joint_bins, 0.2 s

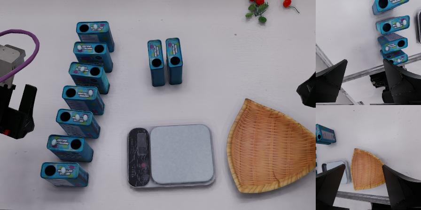R joints 0 63 59 -39 -8 19, 301 -265 218, 73 15 -67, -10 -94 -32, 88. L joints 15 73 68 -63 16 32, 253 349 179, 42 -16 -89, -34 -94 2, 87. Camera 1 13 855, 39 5 -92, 4 -100 -4

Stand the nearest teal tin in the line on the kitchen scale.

142 121 123 137 110 96 255 126 123 123 105 149 185 252
